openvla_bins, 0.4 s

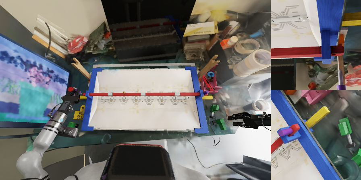R 461 145 522, -46 27 85, 73 66 18, 36. L -321 7 606, 16 -76 63, -99 -12 11, 13. Camera 750, -6 -35 -94

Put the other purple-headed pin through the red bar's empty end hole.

138 150 130 131 146 37 138 134 123 135 136 123 140 0
